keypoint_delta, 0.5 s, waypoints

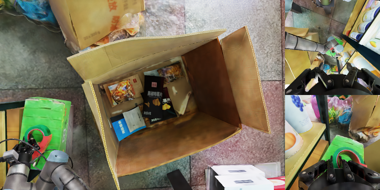R -473 1008 -228, -17 81 56, 96 0 28, 25. L -336 530 -433, -18 89 41, -94 -2 -35, 87. Camera 1352, 8 100 -2, 100 -8 0

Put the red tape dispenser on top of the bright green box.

R500506500524501507476501493
